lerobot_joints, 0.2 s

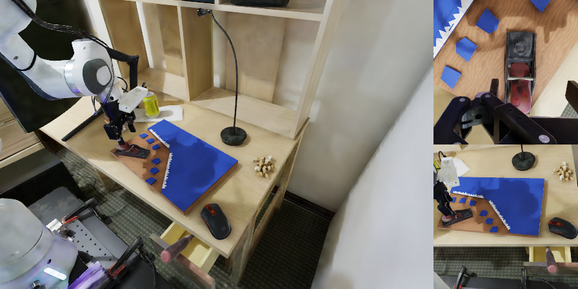R joints -35 3 59 -149 -13 150 -80, 398 169 108, 2 -7 -100, -92 -40 1, 77. Camera 82 -477 616, 61 44 -65, 58 -82 -1
{"j1.pos": -35.3, "j2.pos": 2.9, "j3.pos": 58.8, "j4.pos": -149.3, "j5.pos": -13.4, "j6.pos": 149.8, "j7.pos": -79.7, "grip.pos": 87}

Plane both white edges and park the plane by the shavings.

{"j1.pos": -30.7, "j2.pos": 14.5, "j3.pos": 51.1, "j4.pos": -147.9, "j5.pos": -26.5, "j6.pos": 154.8, "j7.pos": -70.8, "grip.pos": 88}
